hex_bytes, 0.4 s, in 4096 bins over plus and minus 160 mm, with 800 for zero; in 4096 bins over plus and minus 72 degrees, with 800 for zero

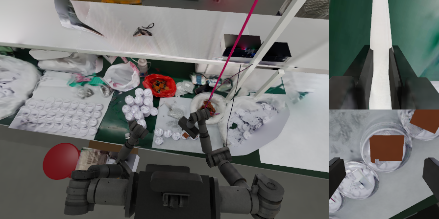R 167 1207 349, 0 100 0, 70 0 -72, 60. L -222 1241 329, -16 99 5, -24 -9 97, 10. Camera 1289, 1 92 40, 100 -1 0

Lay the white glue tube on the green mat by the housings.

8008008008008008003E881580B84D7EE7F781BFEE
